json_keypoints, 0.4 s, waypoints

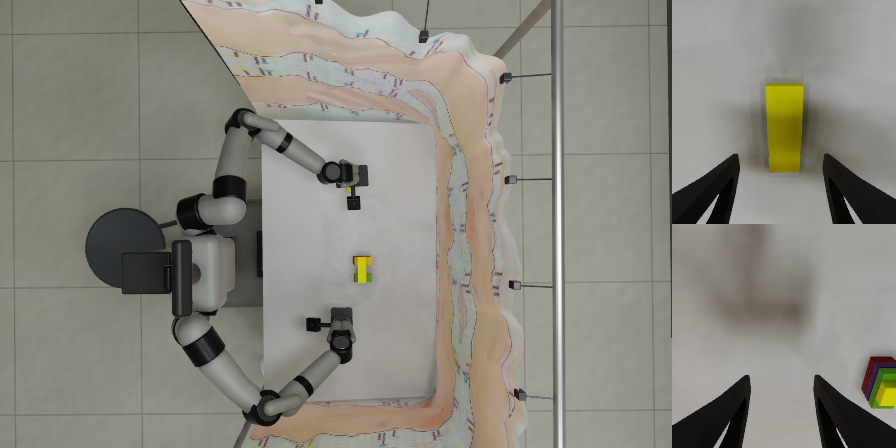R 375 -181 105, 1 0 -100, -1 100 0, 44. L 406 283 51, -1 0 -100, -100 -6 1, 58. Camera 373 119 1991, -1 1 -100, 100 0 -1
{"right": {"points": [373.2, -181.3, 224.7, 375.1, -213.3, 104.7, 374.2, -149.7, 104.6]}, "left": {"points": [407.2, 282.4, 170.9, 367.5, 280.2, 51.2, 445.0, 284.9, 50.5]}}

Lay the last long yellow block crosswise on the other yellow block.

{"right": {"points": [373.1, -181.2, 224.6, 375.0, -213.6, 104.6, 374.1, -149.1, 104.6]}, "left": {"points": [404.2, 282.0, 139.8, 363.8, 279.3, 20.1, 442.8, 283.6, 19.5]}}
